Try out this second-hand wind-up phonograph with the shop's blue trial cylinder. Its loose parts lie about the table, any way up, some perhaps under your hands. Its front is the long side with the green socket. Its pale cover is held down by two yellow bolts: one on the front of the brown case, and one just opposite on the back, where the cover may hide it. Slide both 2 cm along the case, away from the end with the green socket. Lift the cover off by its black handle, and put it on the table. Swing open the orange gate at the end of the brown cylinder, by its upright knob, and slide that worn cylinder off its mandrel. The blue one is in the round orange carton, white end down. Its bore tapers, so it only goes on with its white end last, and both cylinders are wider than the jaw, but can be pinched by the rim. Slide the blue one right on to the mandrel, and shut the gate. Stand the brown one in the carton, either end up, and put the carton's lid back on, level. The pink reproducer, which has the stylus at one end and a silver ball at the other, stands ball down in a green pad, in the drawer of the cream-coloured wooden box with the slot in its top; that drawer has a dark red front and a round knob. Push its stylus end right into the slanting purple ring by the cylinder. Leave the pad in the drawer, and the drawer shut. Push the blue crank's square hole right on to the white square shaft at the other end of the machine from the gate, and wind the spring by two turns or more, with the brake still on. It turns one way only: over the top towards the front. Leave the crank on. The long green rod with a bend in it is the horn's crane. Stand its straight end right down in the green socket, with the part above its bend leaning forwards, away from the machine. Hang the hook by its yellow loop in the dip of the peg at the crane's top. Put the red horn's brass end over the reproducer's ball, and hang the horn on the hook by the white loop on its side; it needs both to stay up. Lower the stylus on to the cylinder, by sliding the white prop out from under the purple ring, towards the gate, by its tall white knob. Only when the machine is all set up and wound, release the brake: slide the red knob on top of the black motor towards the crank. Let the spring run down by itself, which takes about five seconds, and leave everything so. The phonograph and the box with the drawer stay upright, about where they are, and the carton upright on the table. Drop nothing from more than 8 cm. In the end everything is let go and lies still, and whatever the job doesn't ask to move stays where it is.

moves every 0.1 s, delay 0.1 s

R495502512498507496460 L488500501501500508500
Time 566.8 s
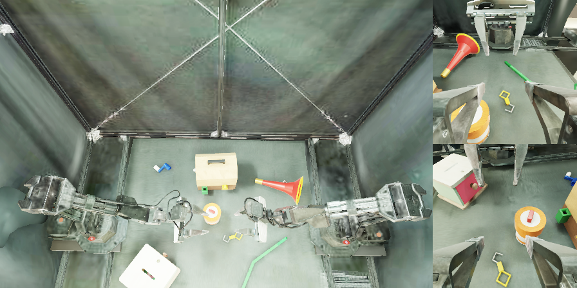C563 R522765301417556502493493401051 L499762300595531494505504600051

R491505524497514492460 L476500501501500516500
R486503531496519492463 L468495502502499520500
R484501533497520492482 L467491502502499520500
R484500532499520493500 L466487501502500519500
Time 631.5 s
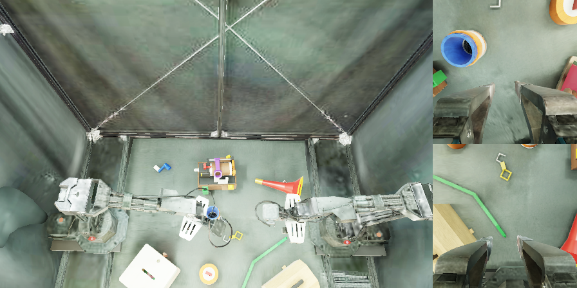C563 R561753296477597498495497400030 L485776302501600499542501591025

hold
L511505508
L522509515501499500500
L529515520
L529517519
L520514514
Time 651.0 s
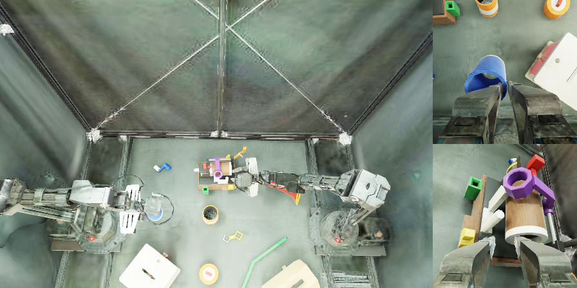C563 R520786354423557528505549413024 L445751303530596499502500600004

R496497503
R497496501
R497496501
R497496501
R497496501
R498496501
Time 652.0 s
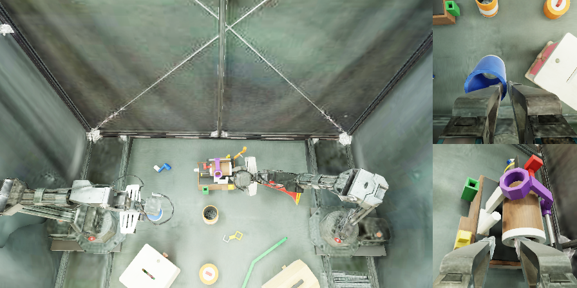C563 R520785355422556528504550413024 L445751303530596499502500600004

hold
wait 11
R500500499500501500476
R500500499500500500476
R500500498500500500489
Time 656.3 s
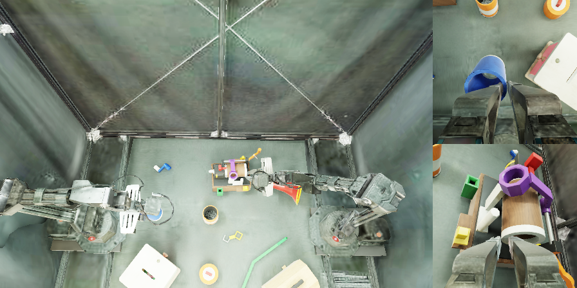C563 R537785354422556527506550413009 L445751303530596499502500600004

R528497504504500497493
R519492496510498494493
R510486489515496491493
R503481481517494490493
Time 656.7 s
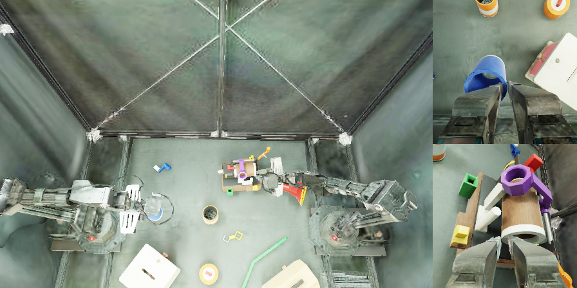C563 R546783354425558531509556418009 L445751303530596499502500600004

R498478475517492490493
R493478474517491489493
R490479473516490488493
R485481474515490487493
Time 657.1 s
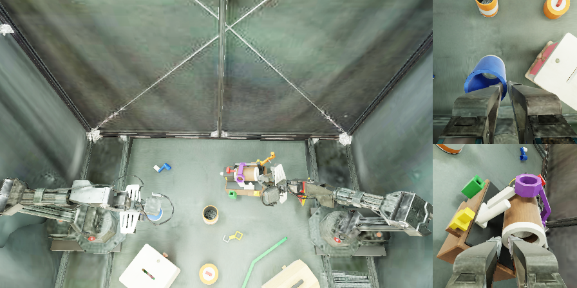C563 R547776346430561537525570433008 L445751303530596499502500600004

R479479476515490487493
R473482478515490486493
R471484479514490485493
R468489481514491483493
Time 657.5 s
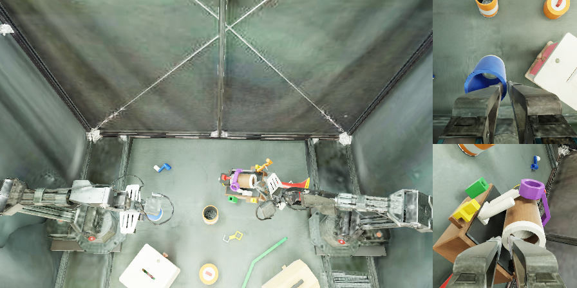C563 R542771337436566541544574449008 L445751303530596499502500600004

R467494482513492482493
R465497481512492482494
R466501481512493481494
R466504481512494481494
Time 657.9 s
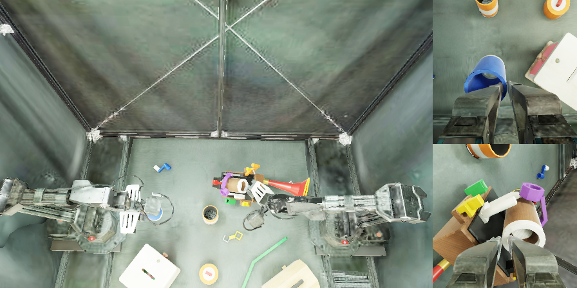C563 R532767332446571546563570466007 L445751303530596499502500600004

R467506481513494480494
R468507481513495480494
R470508482513495480494
R481507489509497487494
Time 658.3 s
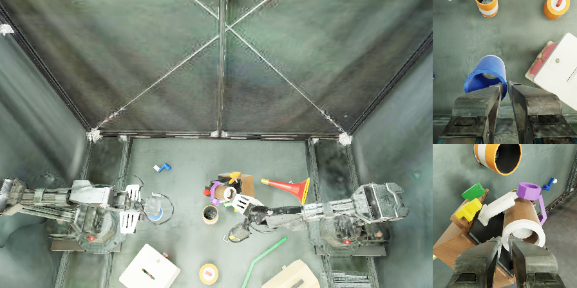C563 R522767325458574553579558481007 L445751303530596499502500600004

R484505491509498489494
R484504492510499489494
R484503492510499488494
R488503496508499491494
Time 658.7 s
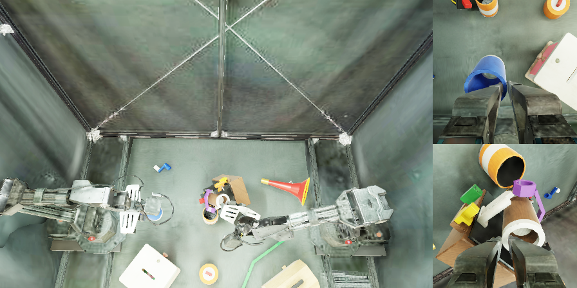C563 R516768320466574558587548490007 L445751303530596499502500600004

R491504498507500493494
R493504499507500493494
R492502499507500493494
R493502499507500493494
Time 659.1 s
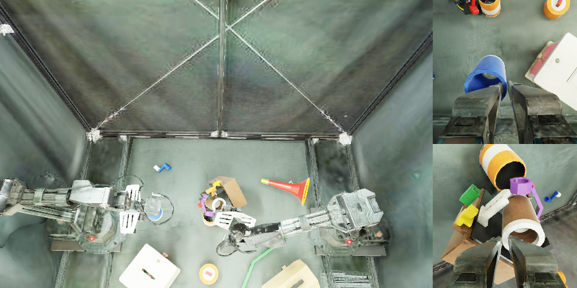C563 R513768317470573562590542494007 L445751303530596499502500600004

R492503498506499494494
R491504495506498494494
R492504495506498494494
R493504495504498495494
